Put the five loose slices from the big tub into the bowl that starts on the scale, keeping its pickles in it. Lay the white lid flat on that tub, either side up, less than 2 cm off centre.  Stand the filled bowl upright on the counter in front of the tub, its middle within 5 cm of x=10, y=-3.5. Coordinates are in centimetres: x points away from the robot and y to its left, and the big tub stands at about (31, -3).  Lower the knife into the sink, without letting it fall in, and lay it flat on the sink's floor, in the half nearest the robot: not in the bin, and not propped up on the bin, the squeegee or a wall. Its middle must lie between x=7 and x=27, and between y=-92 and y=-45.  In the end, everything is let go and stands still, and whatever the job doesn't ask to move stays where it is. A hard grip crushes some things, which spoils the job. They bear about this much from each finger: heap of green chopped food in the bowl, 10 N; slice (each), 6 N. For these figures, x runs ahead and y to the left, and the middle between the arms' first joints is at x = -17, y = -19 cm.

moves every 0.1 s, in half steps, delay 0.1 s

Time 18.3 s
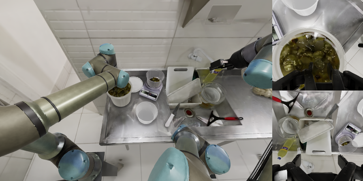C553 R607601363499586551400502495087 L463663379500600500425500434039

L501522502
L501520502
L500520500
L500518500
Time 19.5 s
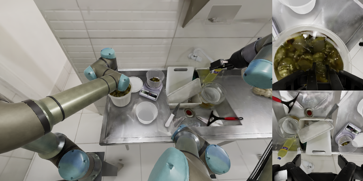C553 R607601363499586551400502495087 L463667379500600500424499435023

L559436536500526500500
L585426553500536500500
L586430551500534500500
L587432552500534500500
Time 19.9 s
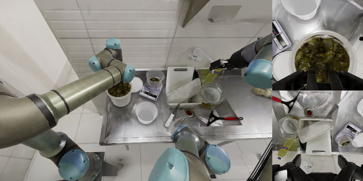C553 R607601363499586551400502495087 L473657385500600500415500448023

L587432552500534500500
L587434552500534500500
L587434552500534500500
L587434552500534500500
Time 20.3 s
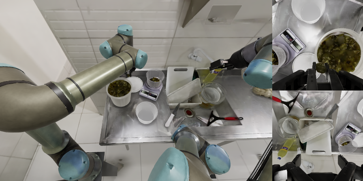C553 R607601363499586551400502495087 L489644395500600500406500467023

L588434554500534500500
L557458532499522498500
L526484513499510498500
hold
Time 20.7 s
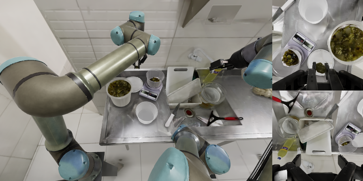C553 R607601363499586551400502495087 L502634403500600500401500484023

hold
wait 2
L512510509500504500500
L545538535500510500500
L590582567500520500500
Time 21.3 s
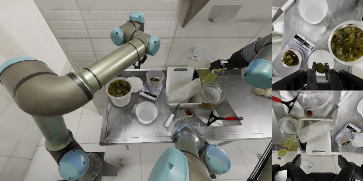C553 R607601363499586551400502495087 L503636404500600500401500485023

L628626589500530500500
L647660595500536500500
L648680589500538500500
L635678574500534500500
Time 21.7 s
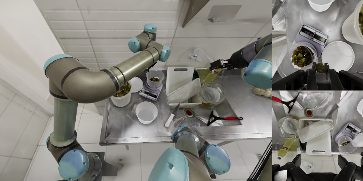C553 R607601363499586551400502495087 L528662421501600500400501506023

L607656552500528500500
L569606530500518500500
L532552512500510500500
L511516503
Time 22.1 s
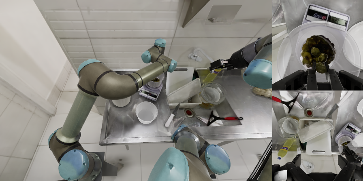C553 R607601363499586551400502495087 L542683428501600500402501519023

L503502501
hold
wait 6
L500500500500500500510
L500500500500500500510
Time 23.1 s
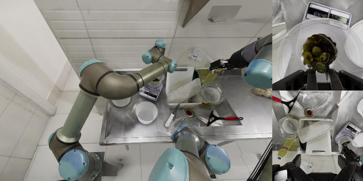C553 R607601363499586551400502495087 L543684428501600500402501520023

L500496500500500500509
L500492500
L491464491500512500500
L481438486500524500500
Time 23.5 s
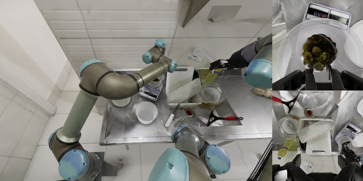C553 R607601363499586551400502495087 L542683428500600500402500521033

L464422472500534500500
L452432467500536500500
L463458475500524500500
L483480491500510500500
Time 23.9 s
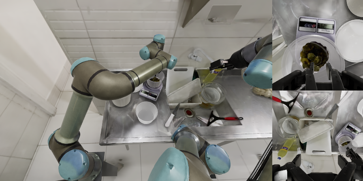C553 R607601363499586551400502495087 L537672423500600499408500539033

L498496501
hold
hold
hold
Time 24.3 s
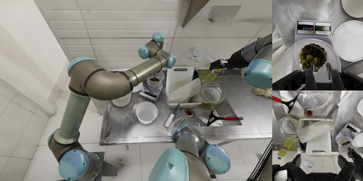C553 R607601363499586551400502495087 L536670423500600499409500541033

L489496497
L465484483500502500500
L430468466502504499500
L394452445502508499500
L364450425502508499500
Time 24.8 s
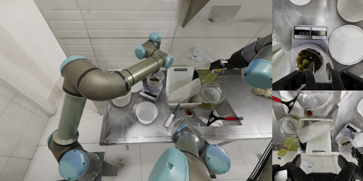C553 R607601363499586551400502495087 L528668419500600499410500543033

L344452406500510500500
L335462388500510500500
L331474377502512499500
L337488371502512499500
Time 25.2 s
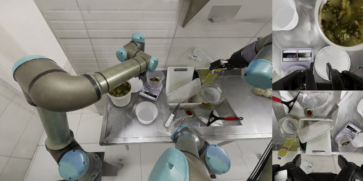C553 R607601363499586551400502495087 L500661401500600499412500548033

L351500377502510499500
L374510389500508500500
L403514412500506500500
L439510445
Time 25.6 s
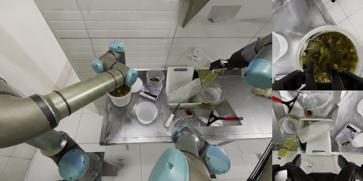C553 R607601363499586551400502495087 L472662377500600499415500553033

L475504475
L494500494
hold
hold
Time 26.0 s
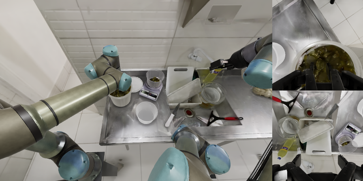C553 R607601363499586551400502495087 L469662374500600499416500554033

hold
L500508500502504499505
L501518502502508499505
L500524500500508500505
L500522500
L500520500
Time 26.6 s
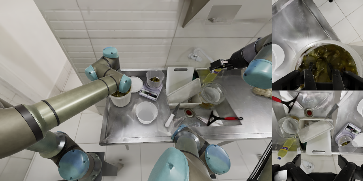C553 R607601363499586551400502495087 L469665375500600500418500557038

L500520500
L500518500
L499516498
L500510500500500500481
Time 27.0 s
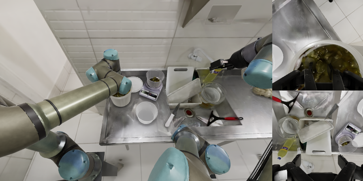C553 R607601363499586551400502495087 L469668375500600500418500557038

L500506500500500500481
L500502500500500500482
hold
L499490498
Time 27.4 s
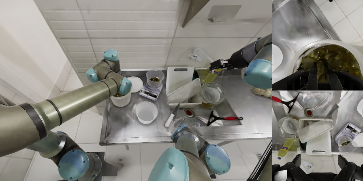C553 R607601363499586551400502495087 L469668375500600500418500557019

L500478500
L529450518
L560434538
L584426552
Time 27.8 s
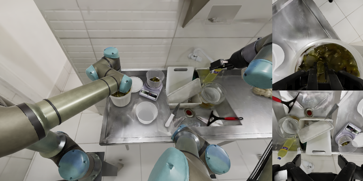C553 R607601363499586551400502495087 L471663376500600500418500557019

L584432552
L585432553
L585432553500502500500
L585434553
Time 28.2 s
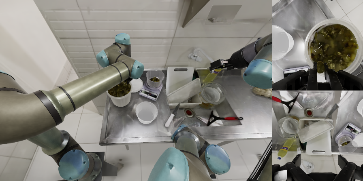C553 R607601363499586551400502495087 L486650386500600500418500557019

L585434553
L587434552
L587434552
L587434552
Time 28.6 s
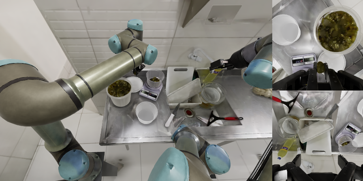C553 R607601363499586551400502495087 L502638395500600500418500558019

L584434552
L555458533
L524482514
hold
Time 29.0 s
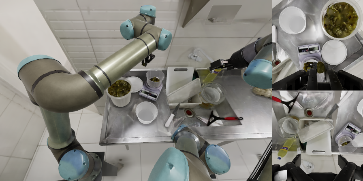C553 R607601363499586551400502495087 L515628403500600500418500558019

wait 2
L517530514
L558608543500502500500
L604708572
L624776579
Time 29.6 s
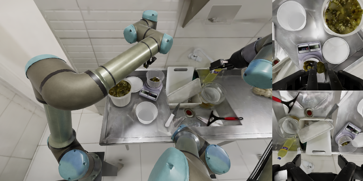C553 R607601363499586551400502495087 L521640408500600500419500558019

L580690549
L561670532
L539618517
L533602514
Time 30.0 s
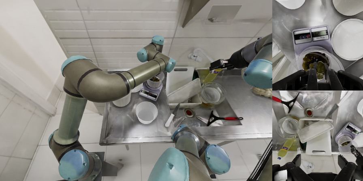C553 R607601363499586551400502495087 L536676417500600500419500559019

L508528502
hold
hold
hold
L500500500500502500520
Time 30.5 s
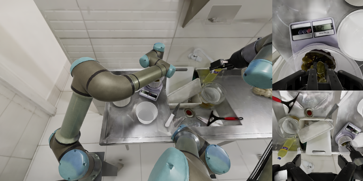C553 R607601363499586551400502495087 L538684418500600500419500559019

L500500500500502500520
L500496500500502500519
L500492500500500500505
L489454497
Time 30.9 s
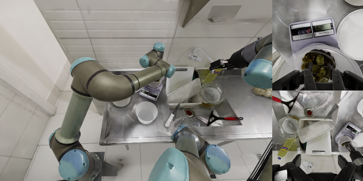C553 R607601363499586551400502495087 L538684418500600500419500559039

L477414492
L457390485
L443396479
L431406474
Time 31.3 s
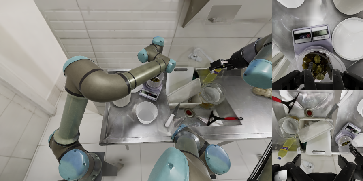C553 R607601363499586551400502495087 L534671416500600500419500559038

L424412471
L419416470500502500500
L416420469
L413422468
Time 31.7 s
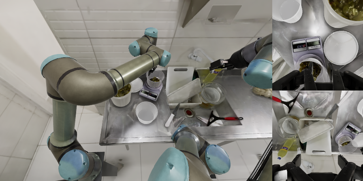C553 R607601363499586551400502495087 L518654410500600500420500560038

L413426468
L411428467
L410430466500502500500
L441454476
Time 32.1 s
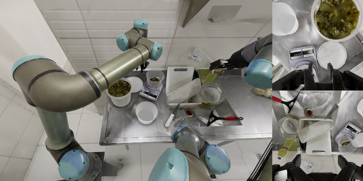C553 R607601363499586551400502495087 L505643405500600500420500560038

L474478490
hold
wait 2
L487512498
L460548490
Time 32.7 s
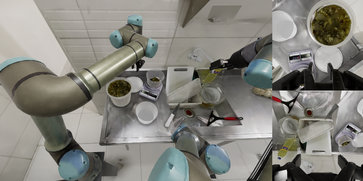C553 R607601363499586551400502495087 L499639403500600499420500560038

L423590477
L397614463502502499500
L399610458
L425580464
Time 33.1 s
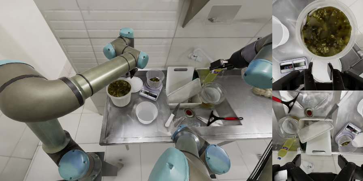C553 R607601363499586551400502495087 L486655398500600500421500561038

L464536481
L490508494
L499496503
hold
